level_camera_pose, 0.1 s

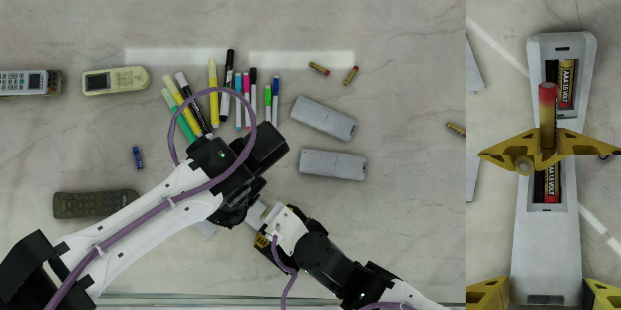R 57 833 35, -58 67 47, 63 0 77, 44. L -3 791 71, 11 99 -10, 66 1 75, 9. Camera 847, -1 98 20, 100 1 0
R514708259442567547563500577044 L499698268511599490566501575009

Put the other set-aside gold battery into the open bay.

R514708259442567547563501577034 L500698267512599488564501577003
